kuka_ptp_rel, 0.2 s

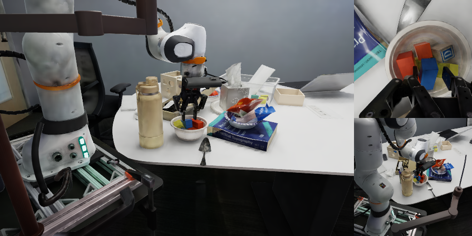R joints -23 9 4 -147 -3 154 -78, 413 -142 82, -5 1 -100, -87 50 4, 45. Camera -233 -663 442, 68 62 -40, 67 -74 0

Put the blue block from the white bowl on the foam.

PTP_REL {A1 0.00, A2 0.83, A3 -0.12, A4 0.01, A5 -0.20, A6 0.81, A7 0.06}
GRIP(45.0)
